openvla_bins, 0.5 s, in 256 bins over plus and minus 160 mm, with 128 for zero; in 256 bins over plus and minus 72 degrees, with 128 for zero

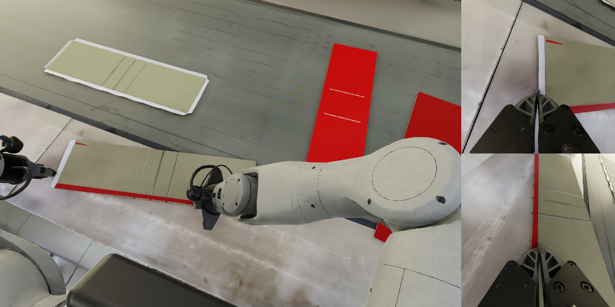R -99 125 801, -54 16 82, 12 -96 26, 0. L -511 55 842, 27 15 95, 96 -1 -27, 0. Camera 771, 0 -49 -87

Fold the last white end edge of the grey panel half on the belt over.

128 128 128 128 128 128 0 132 126 123 128 128 128 0
